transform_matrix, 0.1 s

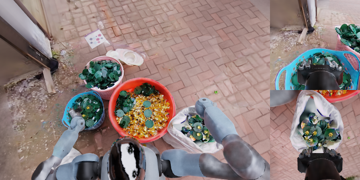R 235 -521 716, -10 -39 -92, 97 -26 0, 39. L 473 491 472, 65 37 -67, 49 -87 0, 40. Camera 43 -36 1774, 40 -1 -92, -5 -100 -1
right matrix: 0.237 0.966 -0.103 0.235 0.884 -0.259 -0.389 -0.521 -0.403 0.001 -0.915 0.716; gripper: 0.039
left matrix: 0.582 0.491 0.648 0.473 0.328 -0.871 0.366 0.491 0.744 -0.001 -0.668 0.472; gripper: 0.040

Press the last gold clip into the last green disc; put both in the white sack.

done
